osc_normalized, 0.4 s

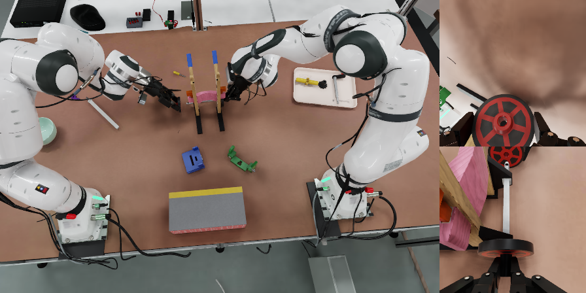R 455 -98 44, -1 53 -85, 100 6 2, 17. L 439 135 37, -31 -70 -64, 87 6 -49, 76. Camera -264 -18 1050, 42 -2 -91, -8 -100 -1

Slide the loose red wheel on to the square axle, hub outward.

[0.000, 0.000, 0.000, 0.000, 0.000, 0.000, 1.00, 0.000, -0.029, -0.001, -0.018, -0.005, 0.001, 0.20]
